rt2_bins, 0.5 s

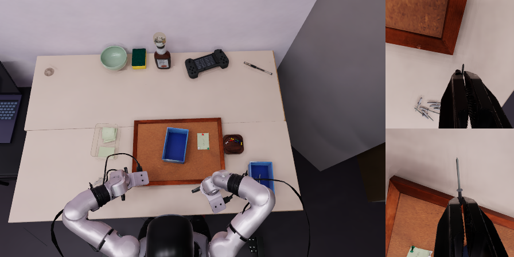R 203 -115 77, 1 1 -100, -42 91 1, 4. L 229 197 61, -1 1 -100, -97 -23 1, 2. Camera 67 -46 1130, 35 -2 -94, -3 -100 1

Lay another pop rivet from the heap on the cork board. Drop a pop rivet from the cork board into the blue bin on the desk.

0 137 71 134 127 128 101 255 111 74 126 128 129 81 255
